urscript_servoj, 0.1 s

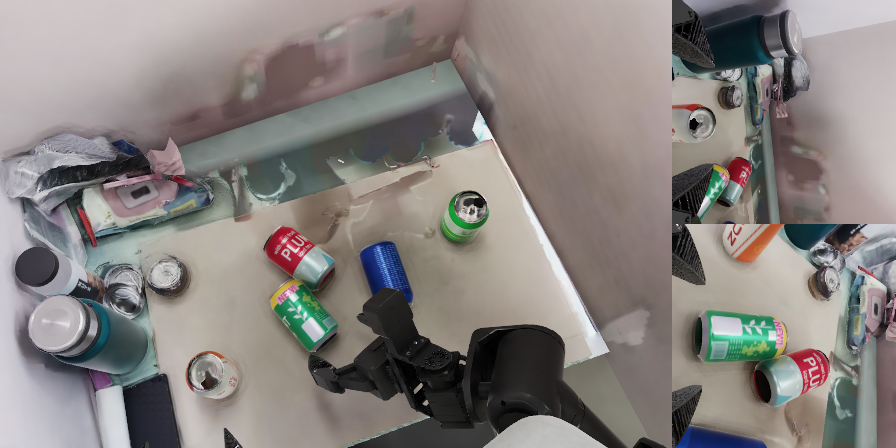R joints 11 -13 25 -132 -43 66 -30, 330 17 79, 53 41 -74, 37 -90 -23, 92. L joints 74 7 8 -148 8 -2 -5, 260 234 217, 94 -14 -31, -16 -99 -3, 92. Camera 206 55 1023, 29 -10 -95, -33 -95 0
servoj([0.1904, -0.2277, 0.4444, -2.3075, -0.7554, 1.1536, -0.5176]) # right
rq_move(0) # right
servoj([1.2842, 0.1272, 0.1450, -2.5785, 0.1310, -0.0319, -0.0957]) # left
rq_move(0) # left

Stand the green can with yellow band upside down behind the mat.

servoj([0.1683, -0.2251, 0.4632, -2.2614, -0.7349, 1.1238, -0.5015]) # right
